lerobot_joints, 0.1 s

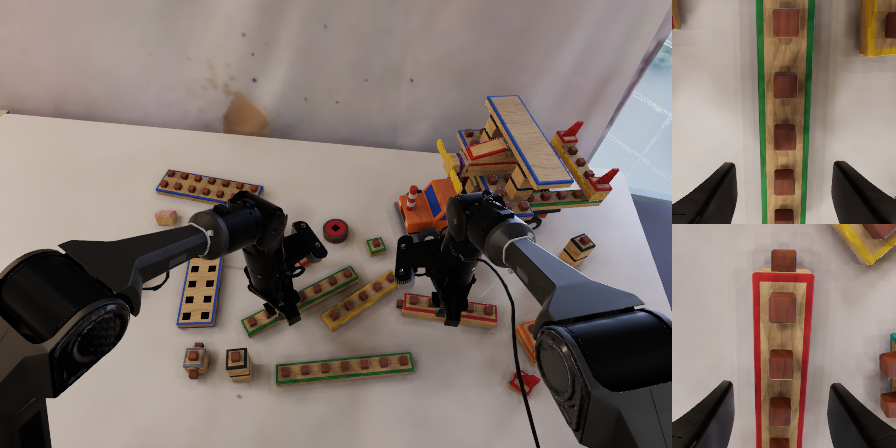R joints 21 121 -88 1 62 -71, 385 -166 58, -1 0 -100, 100 -2 -1, 49. L joints -27 116 -80 -2 57 25, 346 113 52, 0 -1 -100, -78 -62 0, 52. Camera 2 -36 733, 60 8 -79, 13 -99 0
{"right_j1.pos": 21.3, "right_j2.pos": 121.1, "right_j3.pos": -87.8, "right_j4.pos": 1.4, "right_j5.pos": 62.3, "right_j6.pos": -71.3, "right_grip.pos": 49, "left_j1.pos": -27.5, "left_j2.pos": 116.3, "left_j3.pos": -80.4, "left_j4.pos": -2.3, "left_j5.pos": 57.1, "left_j6.pos": 25.4, "left_grip.pos": 52}

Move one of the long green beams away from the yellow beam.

{"right_j1.pos": 21.3, "right_j2.pos": 121.1, "right_j3.pos": -87.8, "right_j4.pos": 1.4, "right_j5.pos": 62.3, "right_j6.pos": -71.3, "right_grip.pos": 50, "left_j1.pos": -27.6, "left_j2.pos": 118.2, "left_j3.pos": -78.8, "left_j4.pos": -2.2, "left_j5.pos": 53.9, "left_j6.pos": 26.0, "left_grip.pos": 53}
